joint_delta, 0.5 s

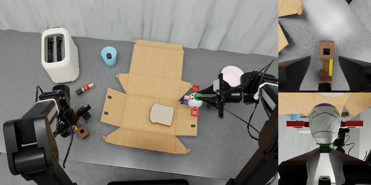R joints -16 116 78 -67 -69 -109, 365 -191 215, 15 92 -36, -99 16 -1, 18. L joints 11 109 61 -47 7 -29, 281 290 79, -12 -13 -98, -65 76 -2, 58. Camera 60 52 956, 40 -2 -92, -2 -100 1

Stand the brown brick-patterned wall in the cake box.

R500500500500500500482 L506525509506491515499
